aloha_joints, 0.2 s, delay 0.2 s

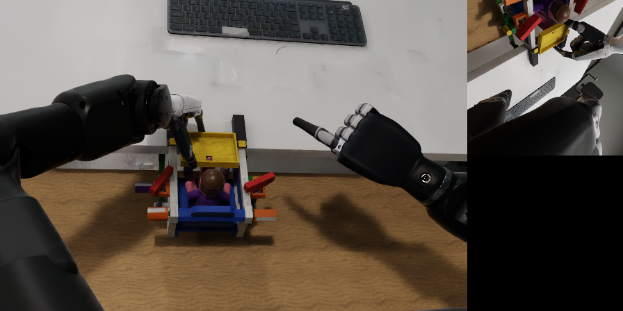R joints -39 -41 55 -9 -68 5 -16, 446 -17 157, 59 55 -60, -7 77 64, 87, tips -22 68 170, -24 165 174, -27 102 120, -46 104 116, -64 103 111. L joints -68 38 -82 16 -17 26 -14, 505 147 31, -21 -38 -90, 98 -15 -16, 69, tips -7 75 167, -7 159 176, 7 99 121, 26 105 118, 44 109 116. Camera 8 192 713, 57 -13 -81, -2 -99 14
[-1.189, 0.668, -1.432, 0.274, -0.304, 0.446, -0.247, 0.75, -0.007, 0.075, 0.167, -0.007, 0.159, 0.176, 0.007, 0.099, 0.121, 0.026, 0.105, 0.118, 0.044, 0.109, 0.116, -0.674, -0.716, 0.960, -0.156, -1.187, 0.095, -0.283, 0.91, -0.022, 0.068, 0.170, -0.024, 0.165, 0.174, -0.027, 0.102, 0.120, -0.046, 0.104, 0.116, -0.064, 0.103, 0.111]

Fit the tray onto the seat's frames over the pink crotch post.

[-1.319, 0.685, -1.786, 0.157, -0.526, 0.450, 0.176, 0.27, -0.007, 0.075, 0.167, -0.007, 0.159, 0.176, 0.007, 0.099, 0.122, 0.026, 0.105, 0.118, 0.044, 0.109, 0.116, -0.674, -0.716, 0.960, -0.156, -1.187, 0.095, -0.283, 0.96, -0.022, 0.069, 0.170, -0.024, 0.165, 0.174, -0.027, 0.102, 0.120, -0.046, 0.104, 0.116, -0.064, 0.103, 0.111]
